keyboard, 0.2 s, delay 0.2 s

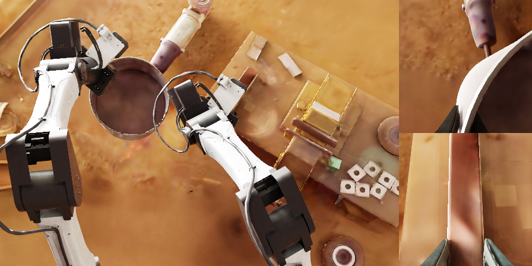R 58 1087 457, 33 77 55, 84 3 -55, 30. L -215 1037 543, 27 83 49, 76 13 -64, 8. Camera 1226, 0 94 35, 100 0 0

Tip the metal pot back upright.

R> f1 x2 L> a2 f22 s5 k2 l1 x8
